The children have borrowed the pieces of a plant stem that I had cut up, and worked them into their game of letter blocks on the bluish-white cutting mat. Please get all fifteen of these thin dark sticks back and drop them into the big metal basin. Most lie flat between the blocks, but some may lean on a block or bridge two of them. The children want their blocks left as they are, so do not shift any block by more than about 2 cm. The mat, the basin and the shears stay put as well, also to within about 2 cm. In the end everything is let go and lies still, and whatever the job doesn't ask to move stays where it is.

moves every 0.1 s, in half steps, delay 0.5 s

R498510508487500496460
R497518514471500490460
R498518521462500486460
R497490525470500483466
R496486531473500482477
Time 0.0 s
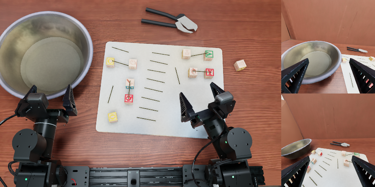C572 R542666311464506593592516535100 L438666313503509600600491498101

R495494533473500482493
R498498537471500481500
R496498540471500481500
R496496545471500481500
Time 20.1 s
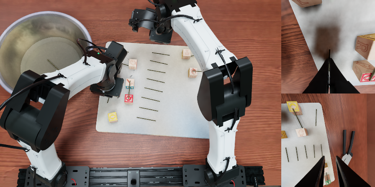C572 R516682368488595529520473594025 L474712323499600500597500478003

R497520505494500499500 L505422527513498495497
R497520505 L505422531516498495497
R500522504494500499500 L504428529516498495497
R498522504492500498500 L503434526515498496497
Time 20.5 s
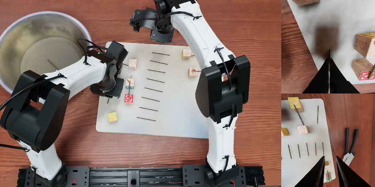C572 R517683367490596524520478595025 L474712322499600498597500477003

R499522506492500498500 L502436523515498496497
R496522507 L502436523515498496497
R497520505 L501434525515496496497
R497520505 L501438525515496496497
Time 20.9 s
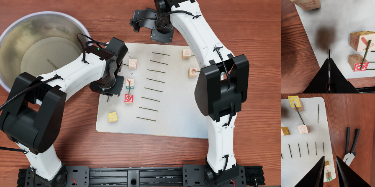C572 R518684367491597523519479596025 L475707322499600497597500477003

R497520505 L501444525515496496497
R497520505 L500450522515496496497
R497520505 L498452521513496495497
R497520505 L498452521513498495497
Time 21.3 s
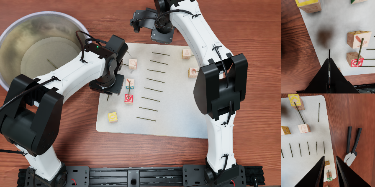C572 R518684366492598521519481596025 L475704322499600497597500476003

R498516504 L498452521513498495497
R498508504 L498460521513496495497
L496478513507496499497
L496494505
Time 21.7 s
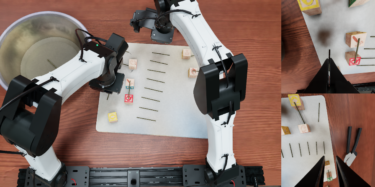C572 R518685366492598520519481596025 L475702322499600498597500476003

L495500502
L495502502
L495502502
L496502503
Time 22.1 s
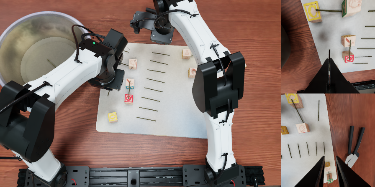C572 R518687367492598519519483597025 L476697325502600503597498476003

L496502503
L497502501
L497504501
hold
hold
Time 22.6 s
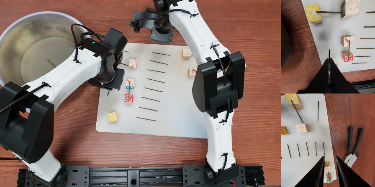C572 R518687367492598519519482597025 L476696325502600503597499476003

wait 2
R501504498496500498500 L491476505497496501497
R504506497495500497500 L481448511497492501497
R504510497493500496500 L476428522500490500497
R504508497 L483442521504492497497
R505508498495500497500 L478442523504490497497
R506508496495500497500 L470436521501488498497
